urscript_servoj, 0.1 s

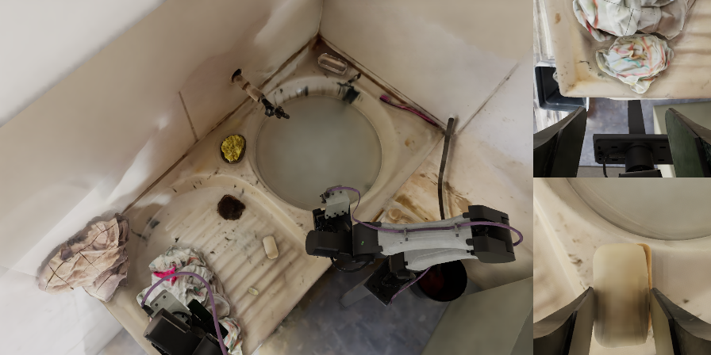R joints 40 64 33 -38 45 64, 223 -169 77, 65 -38 -66, -53 -85 -3, 44. L joints 9 72 77 -71 3 9, 241 262 215, 40 1 -92, 0 -100 -1, 66. Camera 122 173 1214, 25 -27 -93, -73 -68 0
servoj([0.7047, 1.1225, 0.5845, -0.6708, 0.7912, 1.1249]) # right
rq_move(127) # right
servoj([0.1576, 1.2596, 1.3433, -1.2456, 0.0610, 0.1514]) # left
rq_move(61) # left

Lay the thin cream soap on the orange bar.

servoj([0.7007, 1.1630, 0.5854, -0.6663, 0.7878, 1.1230]) # right
rq_move(158) # right
rq_move(62) # left
